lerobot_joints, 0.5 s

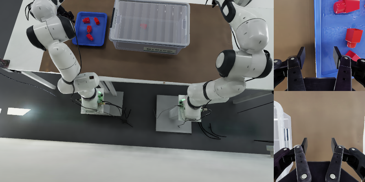R joints -4 -7 -3 -110 1 121 -5, 603 -469 310, 29 1 -96, -2 -100 -2, 56. L joints 13 18 10 -105 -21 114 37, 557 627 91, 0 -30 -95, 1 -95 30, 55. Camera -277 30 1180, 26 1 -97, 8 -100 1
{"right_j1.pos": -3.9, "right_j2.pos": -6.8, "right_j3.pos": -3.2, "right_j4.pos": -110.4, "right_j5.pos": 1.3, "right_j6.pos": 121.4, "right_j7.pos": -4.6, "right_grip.pos": 63, "left_j1.pos": 12.9, "left_j2.pos": 18.2, "left_j3.pos": 10.2, "left_j4.pos": -104.9, "left_j5.pos": -21.1, "left_j6.pos": 113.9, "left_j7.pos": 36.6, "left_grip.pos": 61}

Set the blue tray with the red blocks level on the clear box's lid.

{"right_j1.pos": -3.9, "right_j2.pos": -6.8, "right_j3.pos": -3.2, "right_j4.pos": -110.4, "right_j5.pos": 1.4, "right_j6.pos": 121.3, "right_j7.pos": -4.7, "right_grip.pos": 62, "left_j1.pos": 12.4, "left_j2.pos": 19.1, "left_j3.pos": 9.9, "left_j4.pos": -106.5, "left_j5.pos": -21.8, "left_j6.pos": 116.3, "left_j7.pos": 37.2, "left_grip.pos": 62}
